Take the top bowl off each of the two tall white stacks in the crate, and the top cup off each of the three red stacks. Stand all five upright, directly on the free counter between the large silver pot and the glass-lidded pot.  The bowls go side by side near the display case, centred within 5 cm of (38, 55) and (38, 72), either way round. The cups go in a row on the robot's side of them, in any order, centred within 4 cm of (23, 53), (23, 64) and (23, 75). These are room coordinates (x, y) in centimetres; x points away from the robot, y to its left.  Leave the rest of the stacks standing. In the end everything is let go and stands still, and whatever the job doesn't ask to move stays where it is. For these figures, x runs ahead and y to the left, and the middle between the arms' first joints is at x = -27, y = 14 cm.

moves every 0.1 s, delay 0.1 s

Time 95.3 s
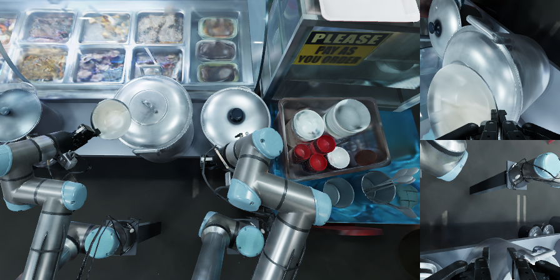C572 R499699292451587499413451498027 L394703324540573555438566458005

L414496494508480502495
L437497493506485502495
L459498494504491501495
L476499496502495501495
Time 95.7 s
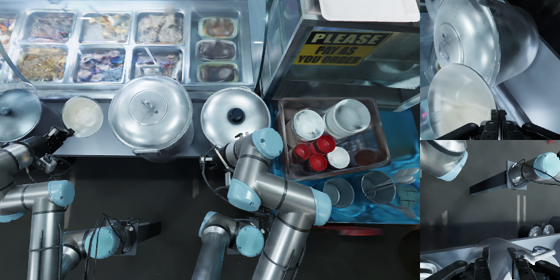C572 R499699292451587499413451498027 L372702324528570566445568452005

L488500497
L494500499
L497501499
hold
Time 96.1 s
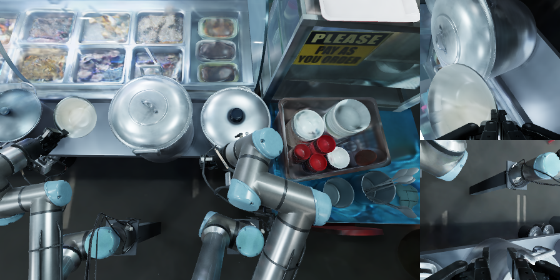C572 R499699292451587499413451498027 L368702323525569568446568451005

hold
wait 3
L499502504500499499495
L493508514498498499495
L484519528496496499495
